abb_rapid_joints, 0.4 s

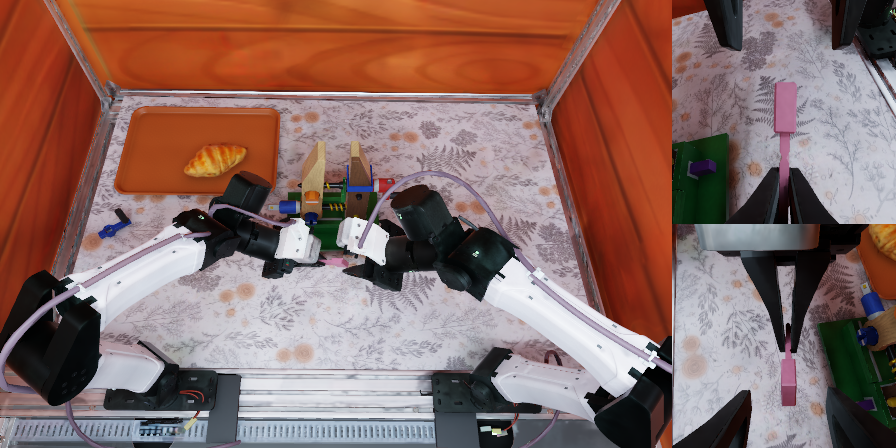R joints 47 64 55 -38 -20 -31, 185 -41 220, 22 70 -68, 98 -17 14, 43. L joints -35 79 48 -21 47 53, 203 16 170, -7 -84 -53, -97 17 -15, 4. Camera -146 5 957, 48 -2 -88, 0 -100 3
T_ROB_R: MoveAbsJ [46.6,63.8,55.3,-37.6,-19.8,-30.5], vmax, fine, tool0;
T_ROB_R: g_MoveTo 42.7;
T_ROB_L: MoveAbsJ [-35.2,78.6,48.4,-20.7,46.8,52.5], vmax, fine, tool0;
T_ROB_L: g_MoveTo 4.4;

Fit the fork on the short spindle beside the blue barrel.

T_ROB_R: MoveAbsJ [48.0,66.6,52.8,-33.1,-18.2,-29.0], vmax, fine, tool0;
T_ROB_R: g_MoveTo 43.8;
T_ROB_L: g_MoveTo 0.0;
